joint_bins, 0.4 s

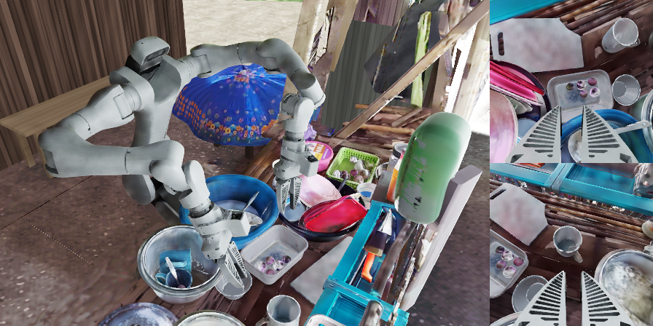R joints 42 -80 -109 -108 112 -66 -23, 413 -348 203, 41 8 -91, 31 -95 6, 27. L joints -37 16 111 -65 -172 63 52, 395 -28 215, 6 -19 -98, -37 -91 15, 38. Base. Camera 803 -963 1080, -43 70 -56, 85 52 0

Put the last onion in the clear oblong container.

128 128 128 128 128 128 128 59 88 189 159 47 146 91 121 83 128 128 128
